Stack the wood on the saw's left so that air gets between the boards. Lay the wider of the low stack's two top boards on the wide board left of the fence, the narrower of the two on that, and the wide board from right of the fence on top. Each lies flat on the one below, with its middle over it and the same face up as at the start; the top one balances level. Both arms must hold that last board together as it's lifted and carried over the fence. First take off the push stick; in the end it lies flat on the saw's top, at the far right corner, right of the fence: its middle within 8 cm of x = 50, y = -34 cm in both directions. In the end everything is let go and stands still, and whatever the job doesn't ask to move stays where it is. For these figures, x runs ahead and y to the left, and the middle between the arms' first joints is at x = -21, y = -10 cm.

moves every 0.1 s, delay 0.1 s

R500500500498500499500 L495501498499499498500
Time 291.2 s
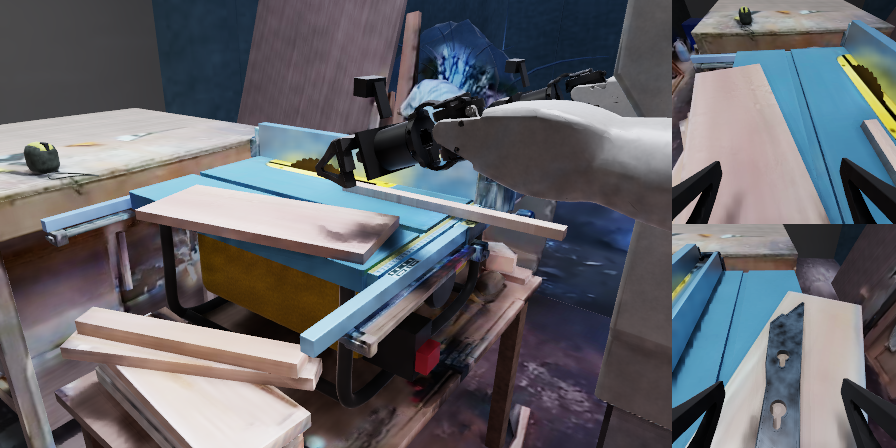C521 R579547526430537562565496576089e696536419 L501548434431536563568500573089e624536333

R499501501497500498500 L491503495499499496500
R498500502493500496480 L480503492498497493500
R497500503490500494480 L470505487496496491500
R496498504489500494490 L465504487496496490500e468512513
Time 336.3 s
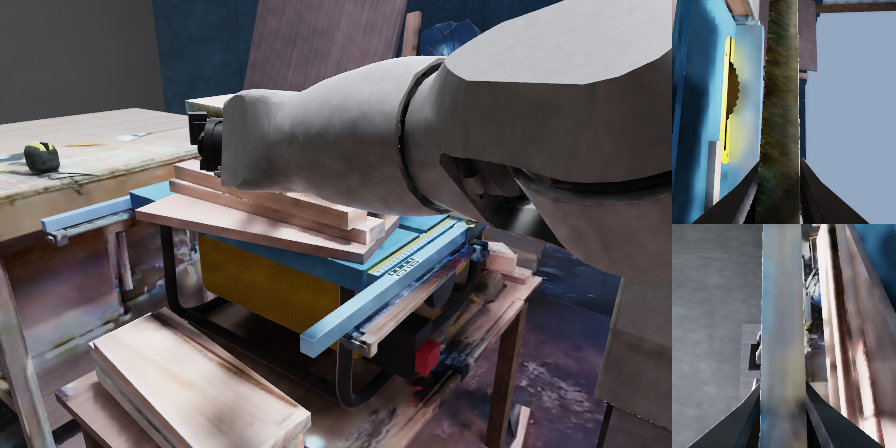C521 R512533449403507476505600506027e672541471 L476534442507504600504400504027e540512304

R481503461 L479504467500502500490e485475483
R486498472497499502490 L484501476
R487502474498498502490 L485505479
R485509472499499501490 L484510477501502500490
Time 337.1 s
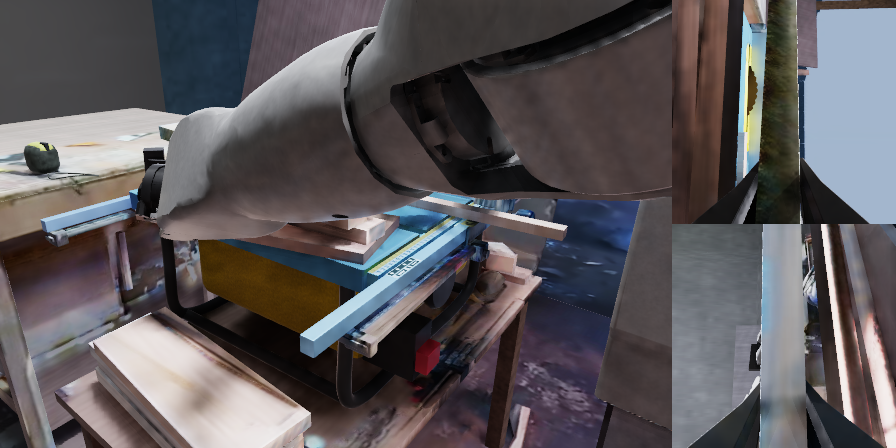C521 R503542431402507480506600506027e664544458 L466543425511504599503400504027e534504300

R494511489 L493512492
R496511491 L495512494e488490501
R497509491498498501490 L495512495e485486500
R497506491497498501490 L493507494
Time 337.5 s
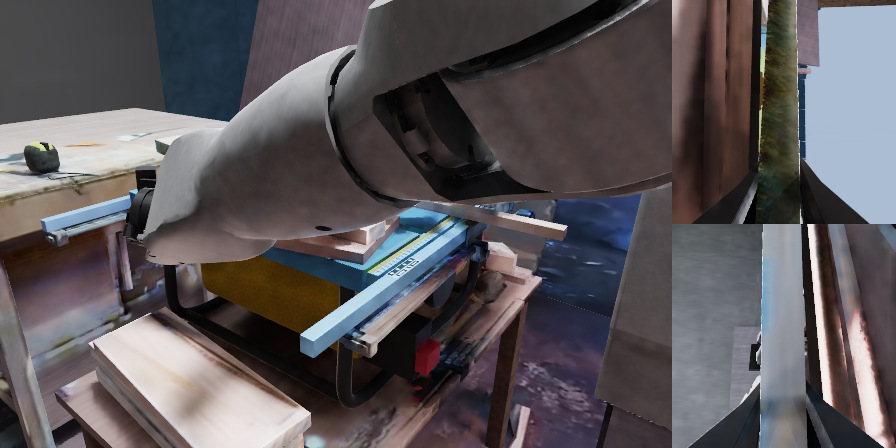C521 R501550429402508480507600505027e662545456 L465551423511505599503400504027e532504302

R497504493497498501490 L496504496499501500490
R498504493498498501490 L497504497
R499504494498498500490 L498506497e491490500
R499503493498497501490 L498506496e489488499
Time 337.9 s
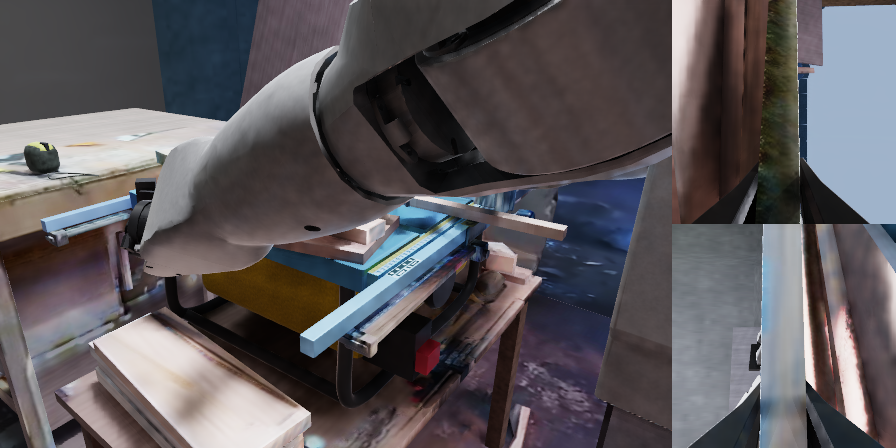C521 R501552429402508481507600505027e662545455 L464553423512505599503400505027e530502303

R499500493497497501490e499501492 L495499496
R499500493497498501490e499501492 L497501495498500500490
R499501492497498500490 L498504495
R499501492497498500490 L498504495
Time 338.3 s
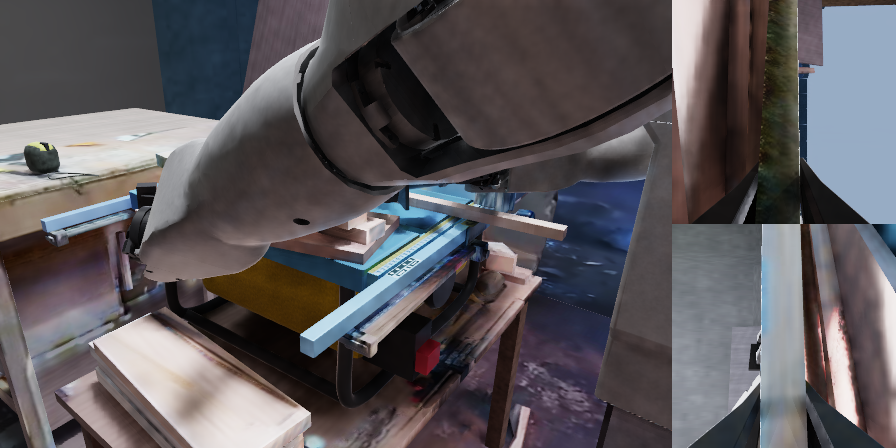C521 R501553429402508480507600505027e662545454 L464554423512505599503400505027e527500303

R499500492497498501490 L498505495e492490499
R499500492497498501490 L497504494e490488499
R499499492497498501490 L495501495
R499498492497498500490 L497501495
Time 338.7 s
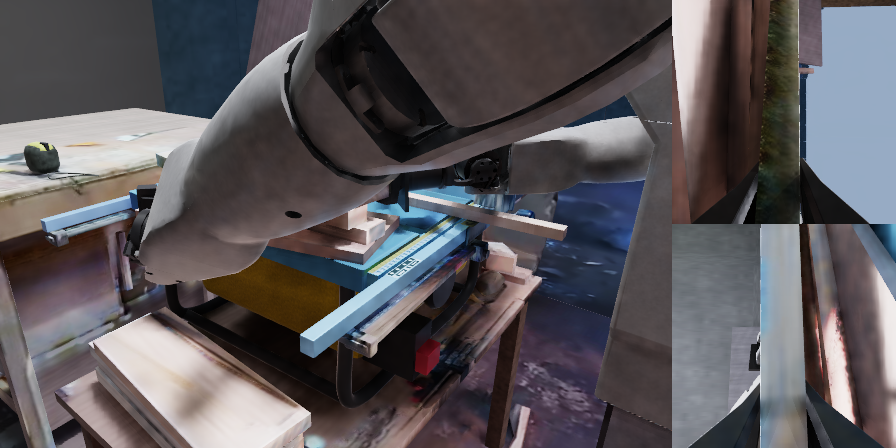C521 R501554429402507480507600505027e662545454 L464554424512505599503400505027e525498303

R499498492497498500490 L498503495
R499498492498498500490 L498502495
R500498494 L499502496
R500499496 L499502497
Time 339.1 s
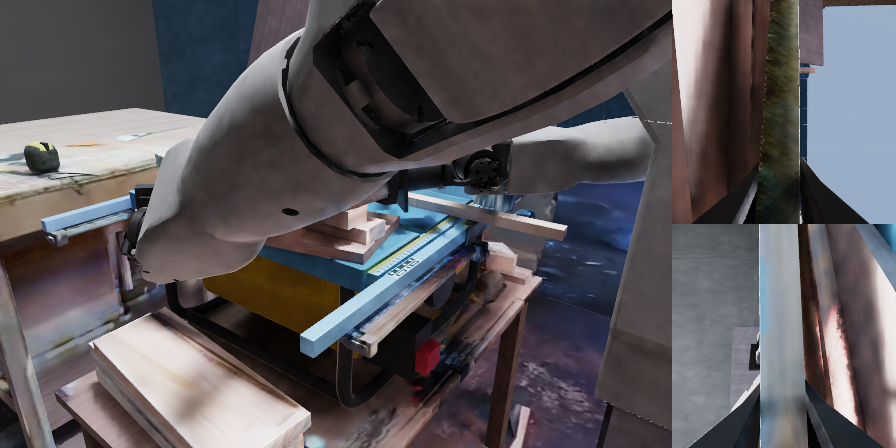C521 R500554428402507480507600503026e661545453 L464554423512505599503400505027e525498303

R501501498 L499501498
R501500498 L498501499
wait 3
R500501499500499500527 L500500500500500499527
R500500499500499500527 L500500500500500499527
R500499500499500501523 L499499500500500500523
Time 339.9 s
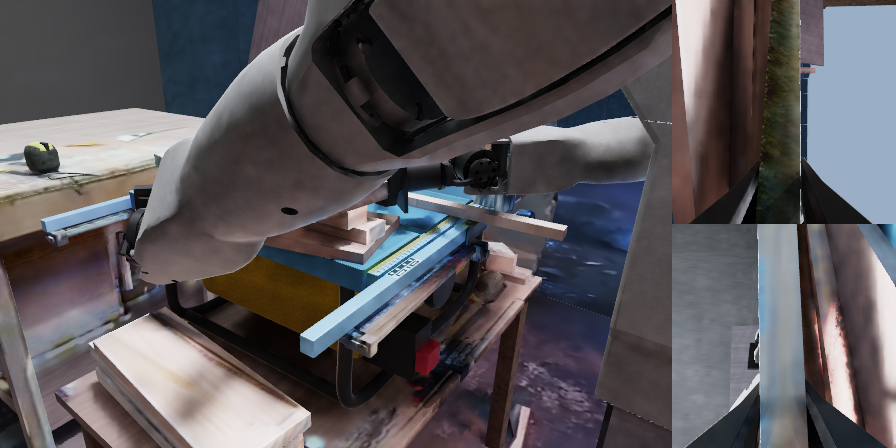C521 R500554427403509478508600504047e661545453 L464554423512506599503400505048e525498303

R500499502499501501506 L500500500500500500505
hold
hold
hold
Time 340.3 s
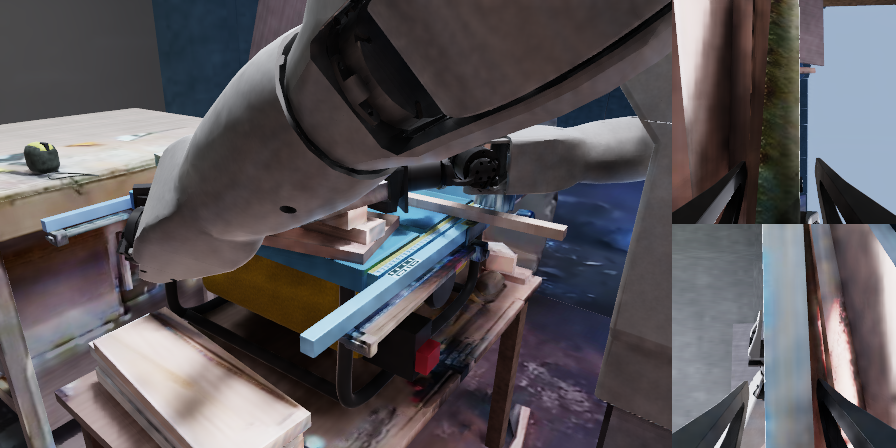C521 R500554427403507478507600503051e661545453 L464554423512506599503400505052e525497303

R503500502 L499500498
R505500502500501499500 L499500495
R510499505501501498500 L496500489498500500500
R516501507501500496500 L494500484496500500500
R521500510501500495500 L491498479495500501500
R523499512501500495500 L490496477495500501500e492477488
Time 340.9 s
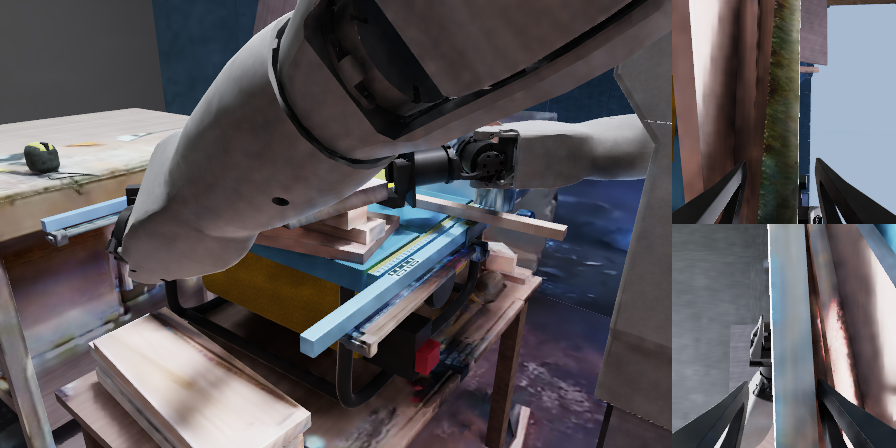C521 R504552429403511479510599503051e665545455 L462554419512509599503400509052e524495301

R523492510501500497500 L491490477496500500500e492473487
R522487508501500497500 L490483478497500501500
R519478507 L489471483
R517470507e516498499 L491467484
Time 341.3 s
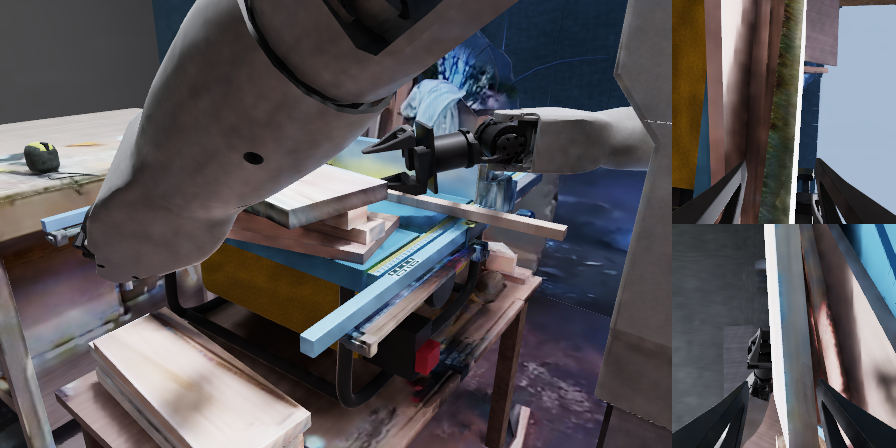C521 R513547433404516479516599505051e673544458 L459549409512514598503401514052e522484295

R512470505e512499497 L495468487
R510474502 L497473489
R507482498 L499482493
R505490501 L499488497
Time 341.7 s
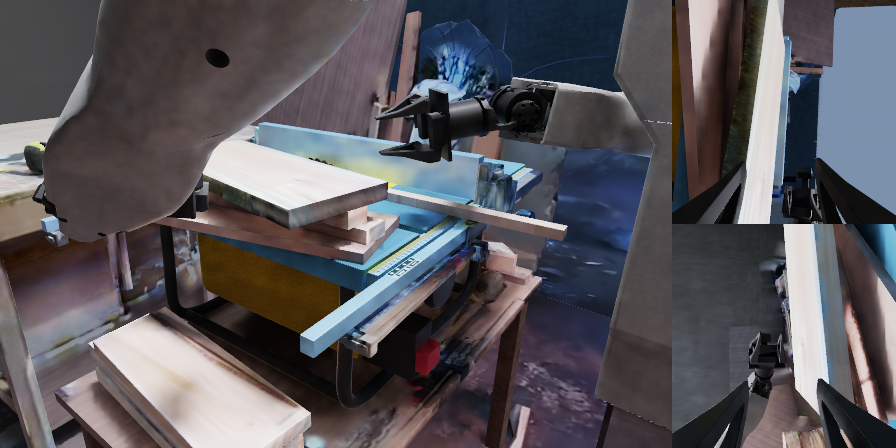C521 R516537435403515480515599505051e676543458 L457539405512514598504401514052e520475291

R502497501 L500495499
hold
hold
hold
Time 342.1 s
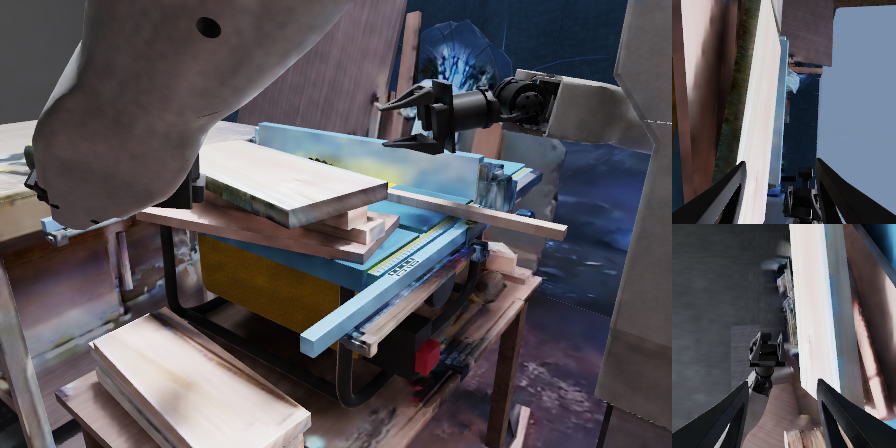C521 R517534435403515479514599505051e676543458 L457537405512514598504401514052e520472290

hold
hold
hold
hold
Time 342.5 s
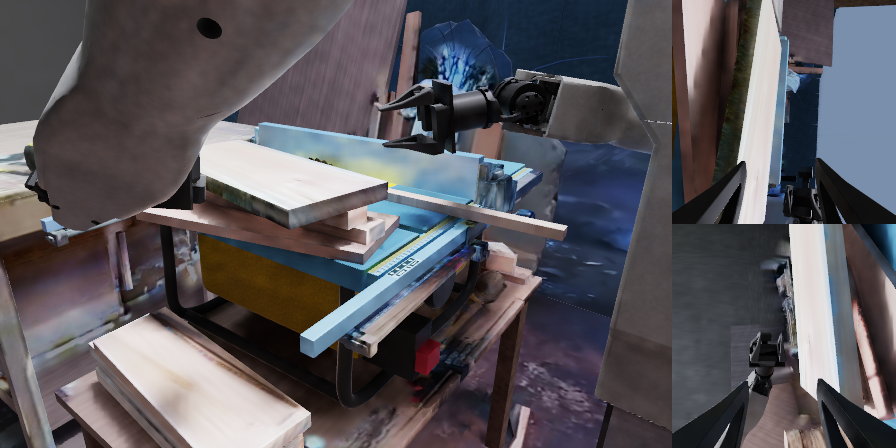C521 R517534435403515479514599505051e676543458 L457537405512514598504401514052e520472290

hold
hold
hold
hold
